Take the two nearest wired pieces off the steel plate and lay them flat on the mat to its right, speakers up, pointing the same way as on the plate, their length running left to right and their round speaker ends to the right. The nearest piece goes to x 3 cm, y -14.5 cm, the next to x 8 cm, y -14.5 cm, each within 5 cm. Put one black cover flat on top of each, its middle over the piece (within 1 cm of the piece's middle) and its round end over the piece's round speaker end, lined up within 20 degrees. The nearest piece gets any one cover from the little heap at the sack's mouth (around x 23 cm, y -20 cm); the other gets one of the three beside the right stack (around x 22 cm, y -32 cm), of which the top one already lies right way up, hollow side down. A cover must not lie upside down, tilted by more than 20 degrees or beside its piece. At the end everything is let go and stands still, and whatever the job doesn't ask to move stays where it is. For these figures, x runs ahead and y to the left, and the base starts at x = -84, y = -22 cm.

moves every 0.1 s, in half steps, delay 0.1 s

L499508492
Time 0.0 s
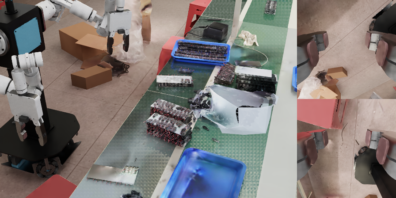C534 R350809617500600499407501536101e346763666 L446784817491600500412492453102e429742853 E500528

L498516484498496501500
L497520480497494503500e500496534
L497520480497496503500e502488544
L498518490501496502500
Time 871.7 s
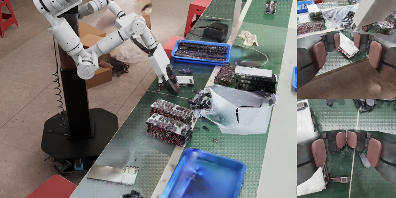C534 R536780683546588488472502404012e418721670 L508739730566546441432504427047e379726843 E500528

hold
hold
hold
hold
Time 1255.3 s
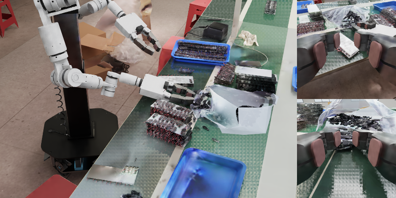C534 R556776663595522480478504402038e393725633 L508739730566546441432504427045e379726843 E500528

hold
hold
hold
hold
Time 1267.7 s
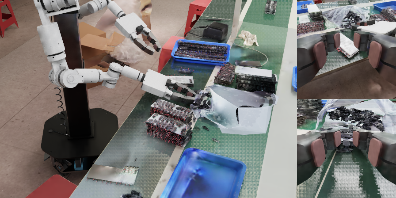C534 R557776663593533481479504402038e390726636 L508739730566546441432504427046e379726843 E500528

hold
hold
hold
hold
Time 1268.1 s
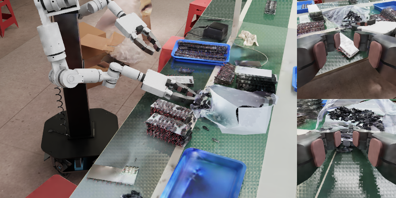C534 R557776663592533481479503402038e390726636 L508739730567546441432504426046e379726843 E500528

hold
hold
hold
hold
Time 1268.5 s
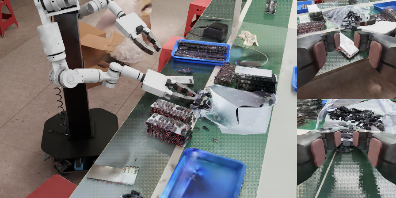C534 R557776663592533481479503402038e390726636 L508739730567546441432504426047e379726843 E500528

hold
hold
hold
hold
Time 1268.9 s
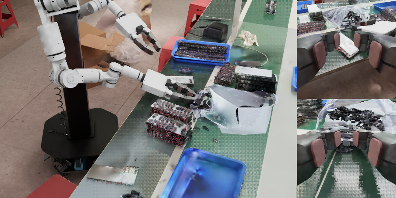C534 R557776663592533481479503402038e390726636 L508739730567546441432504426047e379726843 E500528

hold
hold
hold
hold
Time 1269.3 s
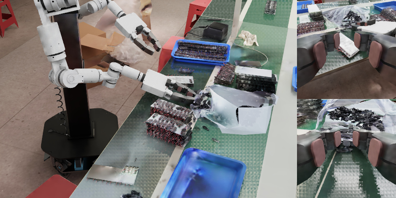C534 R557776663592533481479503402038e390726636 L508739730567546441432504426047e379726843 E500528

hold
hold
hold
hold
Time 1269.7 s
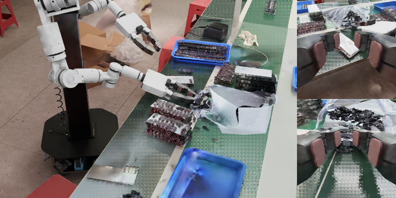C534 R557776663592533481479503402038e390726636 L508739730567546441432504426048e379726843 E500528

hold
hold
hold
hold
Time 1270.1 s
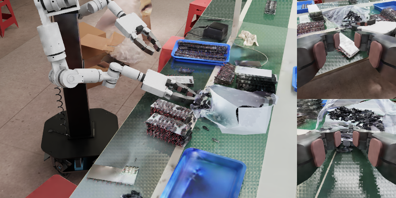C534 R557776663592533481479503402038e390726636 L508739730567546441432504426048e379726843 E500528

hold
hold
hold
hold
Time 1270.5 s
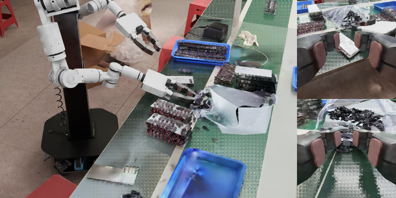C534 R557776663592533481479503402038e390726636 L508739730567546441432504426047e379726843 E500528

hold
hold
hold
hold
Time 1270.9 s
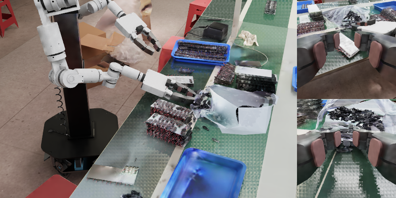C534 R557776663592533481479503402038e390726636 L508739730567546441432504426048e379726843 E500528

hold
hold
hold
hold
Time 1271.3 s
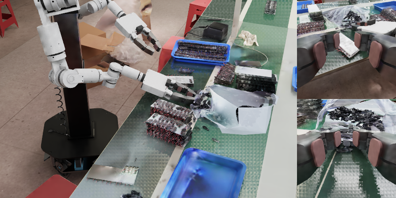C534 R557776663592533481479503402038e390726636 L508739730567546441432504426047e379726843 E500528

hold
hold
hold
hold
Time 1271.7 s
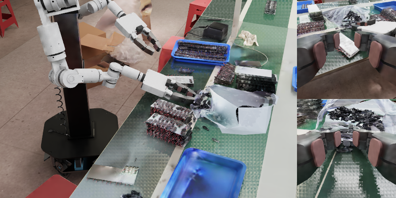C534 R557776663592533481479503402038e390726636 L508739730567546441432504426047e379726843 E500528

hold
hold
hold
hold
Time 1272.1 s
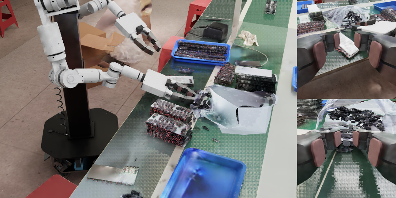C534 R557776663592533481479503402038e390726636 L508739730567546441432504426046e379726843 E500528

hold
hold
hold
hold
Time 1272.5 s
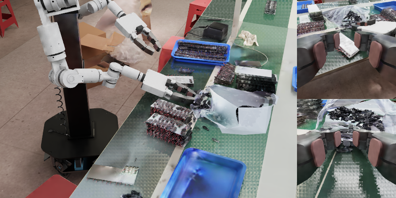C534 R557776663592533481479503402038e390726636 L508739730567546441432504426046e379726843 E500528

hold
hold
hold
hold
